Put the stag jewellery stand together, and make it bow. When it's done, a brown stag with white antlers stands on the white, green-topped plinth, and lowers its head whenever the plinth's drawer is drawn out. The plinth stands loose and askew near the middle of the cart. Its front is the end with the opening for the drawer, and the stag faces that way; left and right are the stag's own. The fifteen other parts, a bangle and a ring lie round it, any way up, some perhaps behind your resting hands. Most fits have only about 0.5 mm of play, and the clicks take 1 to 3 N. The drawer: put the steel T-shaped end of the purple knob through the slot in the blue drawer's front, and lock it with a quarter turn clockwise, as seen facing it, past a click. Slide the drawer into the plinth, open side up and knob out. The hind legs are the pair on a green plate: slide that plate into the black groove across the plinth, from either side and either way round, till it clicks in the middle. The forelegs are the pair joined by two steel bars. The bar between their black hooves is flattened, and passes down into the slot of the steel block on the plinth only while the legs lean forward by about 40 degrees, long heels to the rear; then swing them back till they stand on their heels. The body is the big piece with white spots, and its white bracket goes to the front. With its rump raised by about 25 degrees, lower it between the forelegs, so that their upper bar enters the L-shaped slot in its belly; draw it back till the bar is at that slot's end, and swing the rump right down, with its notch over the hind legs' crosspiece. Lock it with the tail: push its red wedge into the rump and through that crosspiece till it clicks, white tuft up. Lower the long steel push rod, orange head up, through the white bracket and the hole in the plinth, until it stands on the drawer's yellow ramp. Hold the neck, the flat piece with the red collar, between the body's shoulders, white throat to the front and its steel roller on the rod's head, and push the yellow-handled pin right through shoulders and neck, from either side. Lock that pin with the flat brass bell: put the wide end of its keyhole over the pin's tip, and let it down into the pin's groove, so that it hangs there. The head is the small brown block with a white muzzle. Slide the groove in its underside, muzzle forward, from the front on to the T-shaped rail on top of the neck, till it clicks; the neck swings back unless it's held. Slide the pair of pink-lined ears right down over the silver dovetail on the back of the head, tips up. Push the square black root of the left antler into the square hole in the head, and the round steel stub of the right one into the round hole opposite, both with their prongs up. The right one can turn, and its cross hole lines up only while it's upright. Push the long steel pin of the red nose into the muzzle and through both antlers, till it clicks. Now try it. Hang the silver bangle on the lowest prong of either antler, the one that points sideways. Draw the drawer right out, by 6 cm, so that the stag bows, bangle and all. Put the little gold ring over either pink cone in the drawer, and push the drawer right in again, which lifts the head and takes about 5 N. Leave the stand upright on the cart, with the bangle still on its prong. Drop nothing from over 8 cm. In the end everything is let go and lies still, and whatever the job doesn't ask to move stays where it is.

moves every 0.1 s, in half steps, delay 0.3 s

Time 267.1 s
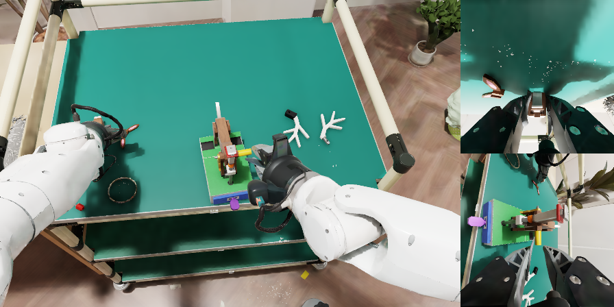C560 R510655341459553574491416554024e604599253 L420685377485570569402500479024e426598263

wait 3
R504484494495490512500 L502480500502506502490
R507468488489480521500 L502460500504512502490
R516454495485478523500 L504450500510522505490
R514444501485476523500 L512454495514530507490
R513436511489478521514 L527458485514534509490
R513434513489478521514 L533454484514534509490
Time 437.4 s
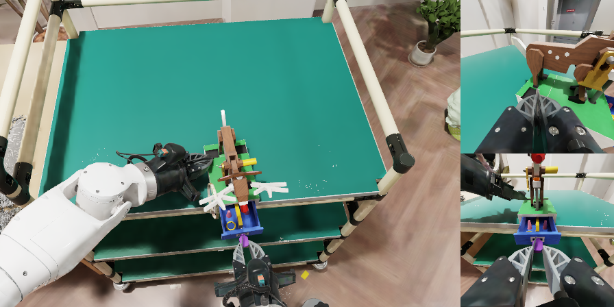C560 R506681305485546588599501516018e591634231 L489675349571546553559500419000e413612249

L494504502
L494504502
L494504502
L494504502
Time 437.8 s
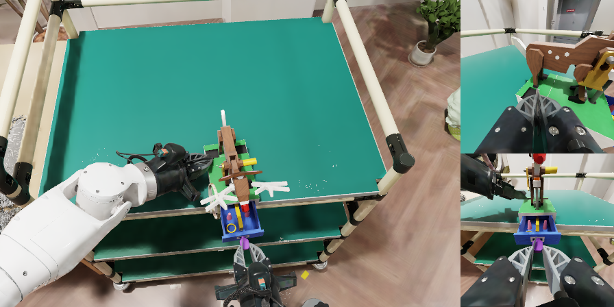C560 R506681304485546588599501516018e591634231 L489675349571546553559500419000e413612249

L494504502
L494504502
L494504502
L494504502
L494504502
L494504502
L494504502
R500502500500500500514 L494504502
R500502500500500500513 L494504502
R500498502500500500508 L494504502
R500496504 L494504502
R500496504 L494504502
R498496504 L494504502
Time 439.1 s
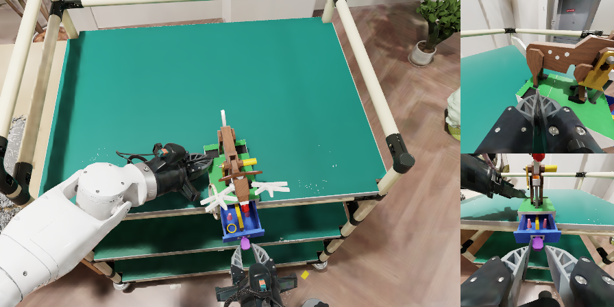C560 R507682303485546587599501516030e591633231 L489675349571546553559500419000e413612249

R501486486504496498495 L494504502
R504476468506490498495 L494504502
R508474466506480494500 L494504502
R507470478511470491500 L494504502
R513464491513466489500 L494504502
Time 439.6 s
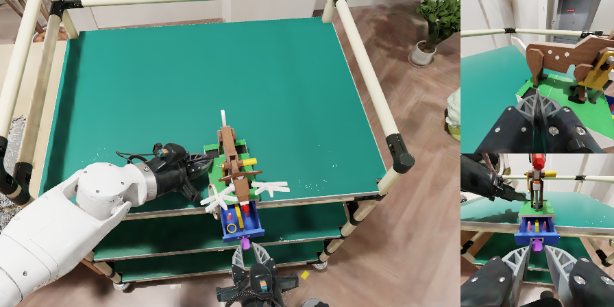C560 R507679302484544588598500518027e593632230 L489675349571546553559500419000e413612249

R518462495513468489500 L494504502
R522454499513468489500 L494504502
R524452501513468489500 L494504502
R528448508515468491500 L494504502
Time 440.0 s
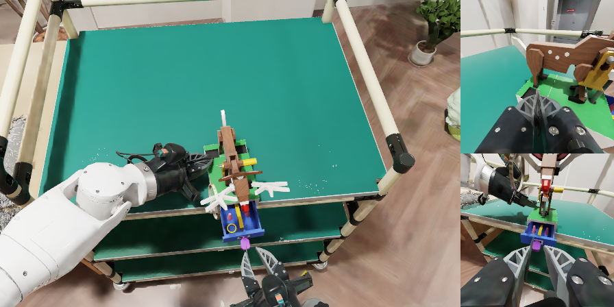C560 R509673298468539586592492538026e604623229 L489675349571546553559500419000e413612249

R528448509515468491500 L494504502
R531446514515470489495 L494504502
R531442518515470489495 L494504502
R531442522515468491495 L494504502
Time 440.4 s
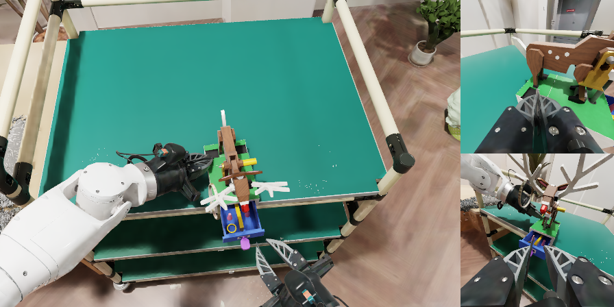C560 R514664299450534580579481558026e614607227 L489675349571546553559500419000e413612249

R531442524517468491500 L494504502
R535446528517470489500 L494504502
R533448528515470489500 L494504502
R531448528517470489500 L494504502
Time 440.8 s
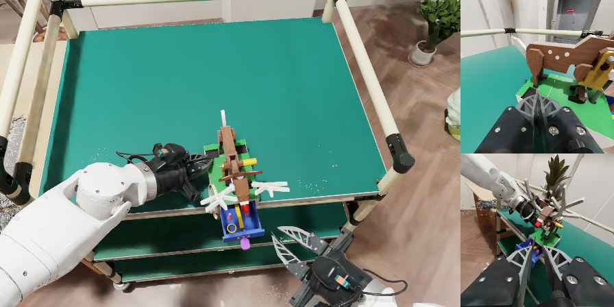C560 R519653301434531568561470573020e621592222 L489675349571546553559500419000e413612249

R528450530517470489500 L494504502
R523458527517470489500 L494504502
R520460529517470489500 L494504502
R515466525515470489500 L494504502
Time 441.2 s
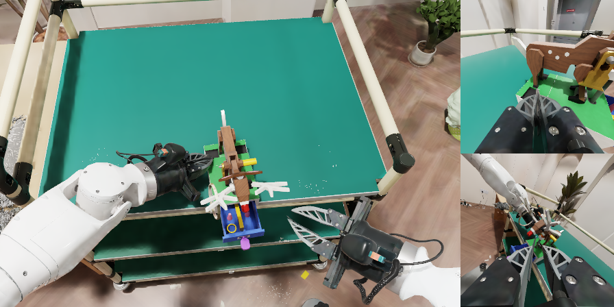C560 R524643304422531554540458582019e623585219 L489675349571546553559500419000e413612249

R511468525515470491500 L494504502
R503476522515468491500 L494504502
R499482522517468491500 L494504502
R493488518514474493500 L494504502
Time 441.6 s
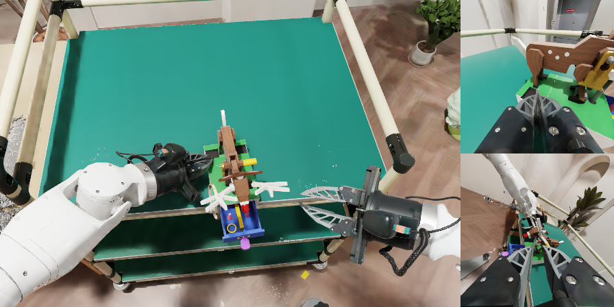C560 R527636308413533537516447584019e622585222 L489675349571546553559500419000e413612249

R489496513510480493500 L494504502
R485500509510480493500e484530531 L494504502
R492498508506488496500e489524517 L494504502
R498498506 L494504502
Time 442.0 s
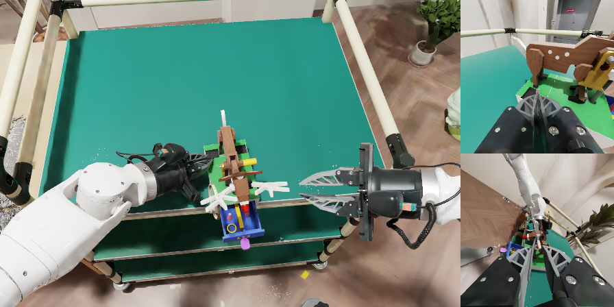C560 R526634311409536521495439579019e620589229 L489675349571546553559500419000e413612249

L494504502
L494504502
L494504502
L494504502
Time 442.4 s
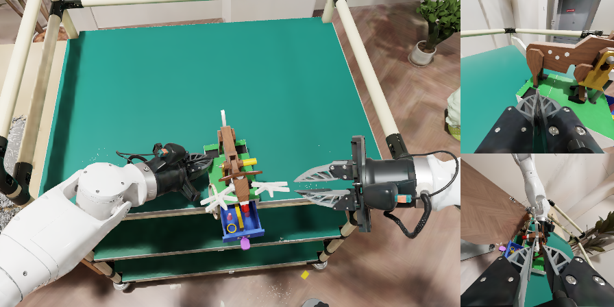C560 R525634312409538516487437576019e618593232 L489675349571546553559500419000e413612249

L494504502
L494504502
L494504502
L494504502
L494504502
L494504502
L494504502
R482508503502498500500 L494504502
R462516506504498498500 L494504502
R452520507504498498500 L494504502
R450520503504498496500 L494504502
R462514504 L494504502
R474504505 L494504502
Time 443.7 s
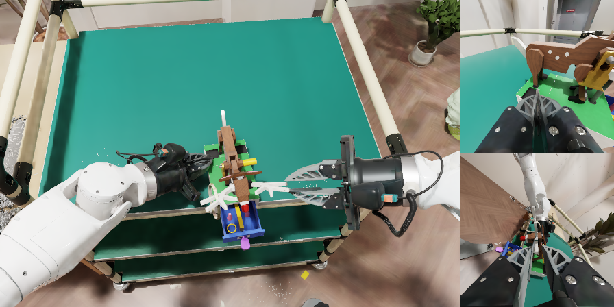C560 R520636313409538516486435575019e616595235 L489675349571546553559500419000e413612249

R487496509498498500500 L494504502
R495492512496498498500 L494504502
R499484518484500497500 L494504502
R497478522474502495500 L494504502
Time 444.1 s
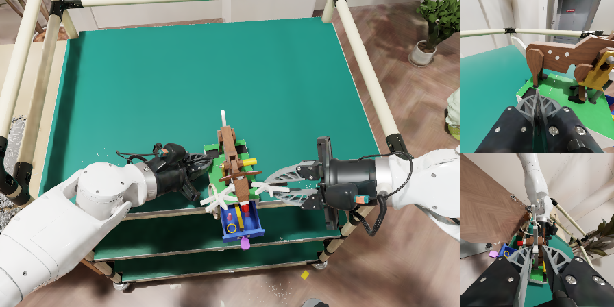C560 R513638314409539516485435574019e614598238 L489675349571546553559500419000e413612249

R496474528472502494500 L494504502
R496472530472500494500 L494504502
R496476534472500494500 L494504502
R496476534472502494500 L494504502
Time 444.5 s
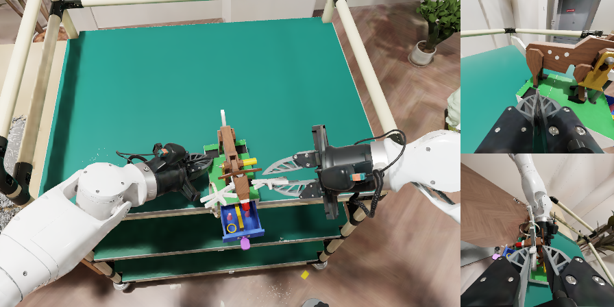C560 R512635317410544509483447583019e611598244 L489675349571546553559500419000e413612249

R496482534472502494500 L494504502
R496482534472502494500 L494504502
R496486534472502494500 L494504502
R498488530476502497500 L494504502
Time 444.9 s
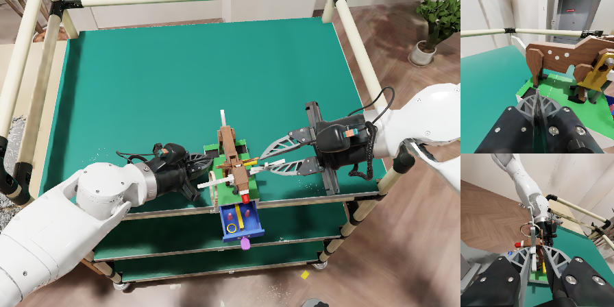C560 R511631322412548499481467593019e604598253 L489675349571546553559500419000e413612249

R499492524482502497500 L494504502
R499496520486500497500 L494504502
R497496518486500497500 L494504502
R499498516488502497500 L494504502
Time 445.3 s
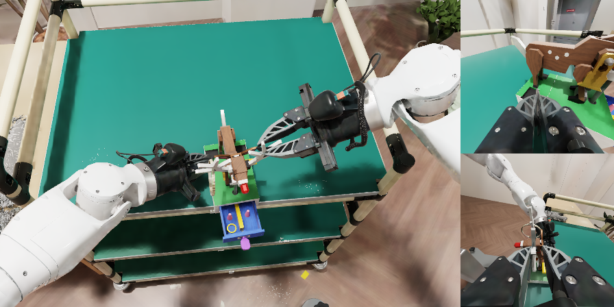C560 R511629327414549490480486597019e596596261 L489675349571546553559500419000e413612249

R499498516488502497500 L494504502
R499498516486500497500 L494504502
R499498514490500497500e479478517 L494504502
R502498508e496482508 L494504502
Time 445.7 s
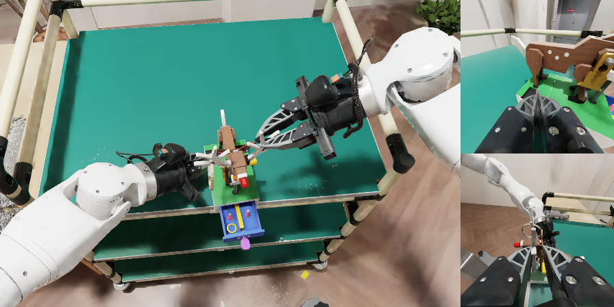C560 R510628330414549485480496598019e590595266 L489675349571546553559500419000e413612249

R504502504 L494504502
L494504502
L494504502
L494504502
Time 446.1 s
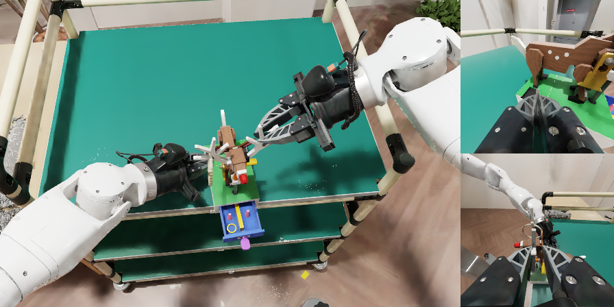C560 R510628332415549482480502598019e586593269 L489675349571546553559500419000e412611249

L494504502
L494504502
L494504502
L494504502
L494504502
L494504502
L494504502
L494504502
L485472489498496504514
L477440477498494508508
L476408463499492512500
L482388457501488514500
L485384449499488516500
L487388443499488518500
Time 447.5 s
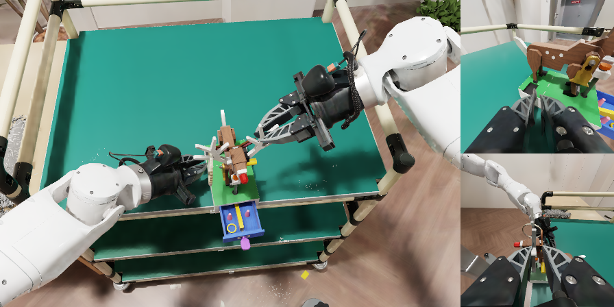C560 R510628332415550482480502598019e586592269 L485671344566553553562501422007e406608245

L493392438499486520500e466474464
L498398430499486520500e475482473
L508410422497486522500
L510422420497484524500
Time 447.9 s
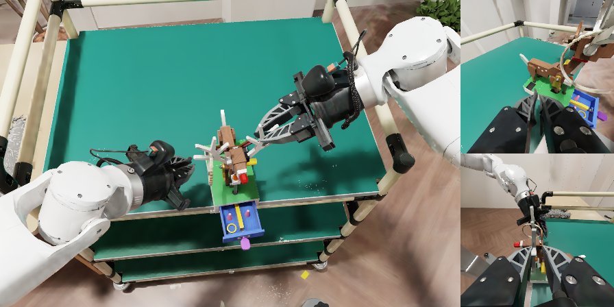C560 R510628332415550482480502598019e586592269 L480653333550565557570508429006e395599238

L522432427501490526500
L528450433498494528500e525476549
L526466463501498514500e514464537
L521476475503504518500
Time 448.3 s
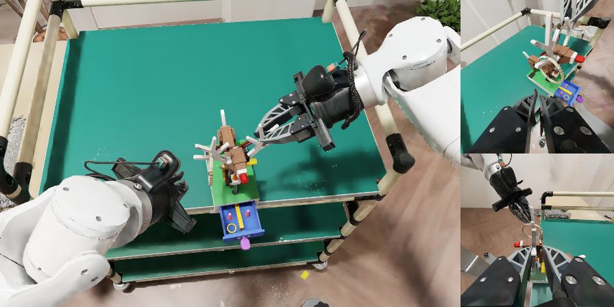C560 R510628332415550482480502598019e586592269 L478640317528576559576520438006e394597236

L518488463500504528500
L530490460498508532500
L530498464496508534500e558420569
L534510472498514530500e559422561
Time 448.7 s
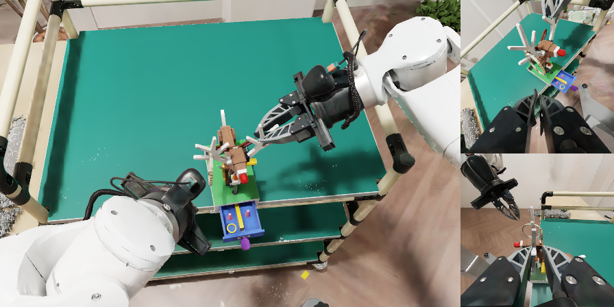C560 R510628332415550482480502598019e586592269 L481636307513581558573532439006e399592245

L533518478502518528500
L535540484501522522500
L540552494499526518500e545496528
L528546496497518510500e535486522
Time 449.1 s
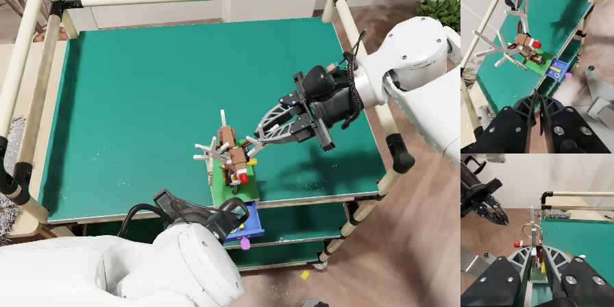C560 R510628332415550482480502598019e586592269 L486639300498583555558546433006e409581257

L524542509499516510500
L525550521499516510500
L527562519497516510500
L523560525499514510500e543486520
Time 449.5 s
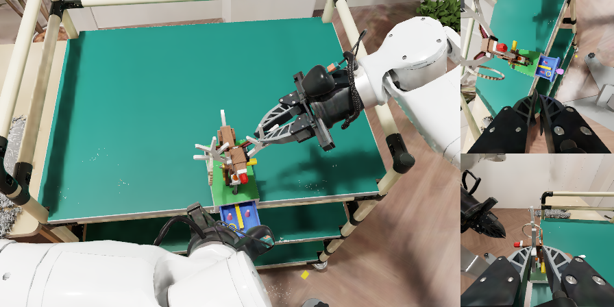C560 R510628332415550482480502598019e586592269 L492649299497583555541552425006e418580263

L520554533501514510500
L518546535502512508500
L513532519498506504500e529484512
L511522519500504502500e529474512
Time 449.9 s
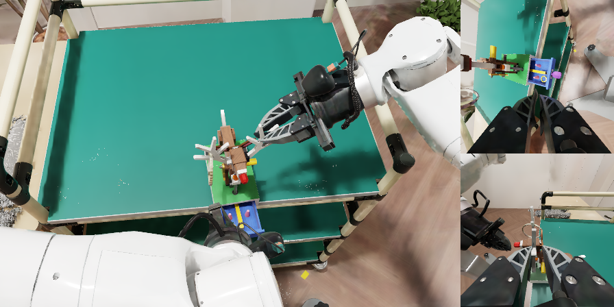C560 R510628332415550482480502598019e586592269 L497661303497583555527554420006e425581266

L511516527504506502500
L509518523502506502500
L511516517e530474508
L511512513500502500500e536462510
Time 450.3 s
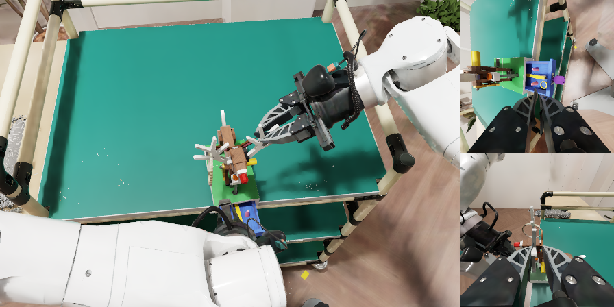C560 R510628332415550482480502598019e586592269 L499669308496583555520555419006e432579268

L507502516
L507504512500504500500
L509506511e528470504
L509504511e538464504
